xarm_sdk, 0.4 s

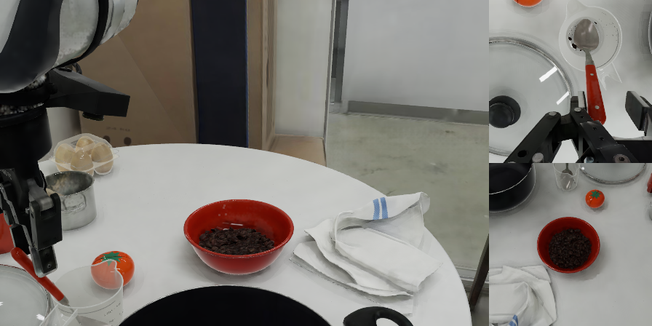R 657 153 159, -2 -3 -100, -97 23 1, 42. Camera 210 422 485, 51 -75 -42, -82 -57 0
arm.set_servo_cartesian([657.2, 153.5, 159.2, 179.6, -2.1, -103.5])
arm.set_gripper_position(422)

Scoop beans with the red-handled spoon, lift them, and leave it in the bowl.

arm.set_servo_cartesian([668.0, 154.6, 135.2, 181.3, -2.0, -104.6])
arm.set_gripper_position(420)
